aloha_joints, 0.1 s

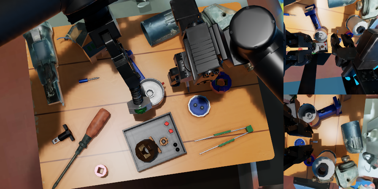R joints -54 -19 62 -67 -123 66 -71, 427 -68 62, 3 0 -100, 31 -95 1, 25. L joints -87 19 -111 -60 63 52 -75, 394 63 164, -57 -45 -69, -67 -24 70, 7. Camera 192 28 1016, 19 1 -98, 7 -100 0
[-1.520, 0.326, -1.937, -1.046, 1.105, 0.911, -1.309, 0.09, -0.951, -0.324, 1.089, -1.163, -2.139, 1.154, -1.244, 0.30]

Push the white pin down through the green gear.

[-1.520, 0.326, -1.937, -1.046, 1.105, 0.911, -1.309, 0.00, -0.962, -0.301, 1.095, -1.097, -2.141, 1.156, -1.234, 0.30]
